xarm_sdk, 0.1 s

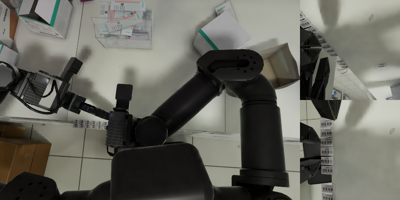R 185 87 40, 0 0 -100, -12 -99 0, 33. L 237 150 71, -28 -70 -66, -33 -57 75, 2. Camera 150 5 849, 18 0 -98, -3 -100 0
right.set_servo_cartesian([185.4, 87.1, 39.6, -179.9, 0.1, -6.8])
right.set_gripper_position(273)
left.set_servo_cartesian([236.6, 150.1, 70.6, 131.2, -3.8, -25.3])
left.set_gripper_position(17)

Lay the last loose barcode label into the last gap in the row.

right.set_servo_cartesian([185.4, 86.4, 50.0, -180.0, 0.0, -6.8])
right.set_gripper_position(281)
left.set_servo_cartesian([239.9, 164.0, 79.1, 131.5, -4.0, -25.1])
left.set_gripper_position(20)
